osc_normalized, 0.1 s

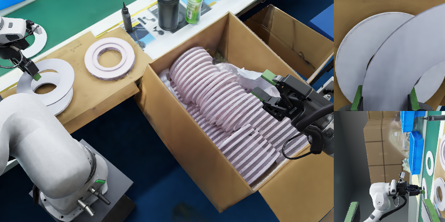R 436 18 318, 9 100 0, -1 0 -100, 72. L 127 662 111, 1 -16 -99, 9 -98 16, 49. Camera 35 -7 863, 33 26 -91, 62 -78 0

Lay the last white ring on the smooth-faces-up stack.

[0.000, 0.000, 0.000, 0.000, 0.000, 0.000, -0.59, -0.016, 0.025, -0.021, 0.023, 0.003, 0.006, 0.79]
